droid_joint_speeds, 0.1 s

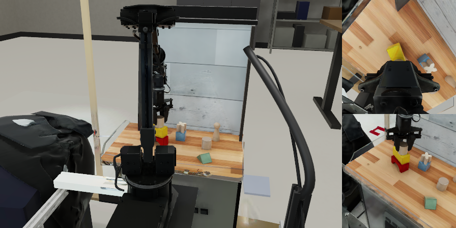R joints 11 14 21 2 57 -38, 309 49 83, 0 0 -100, 72 -69 0, 28. Camera -488 -131 451, 90 16 -39, 18 -98 1

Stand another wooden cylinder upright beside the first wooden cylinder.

[-0.49, -0.11, 0.08, -0.01, 0.06, -1.51, 1.00]
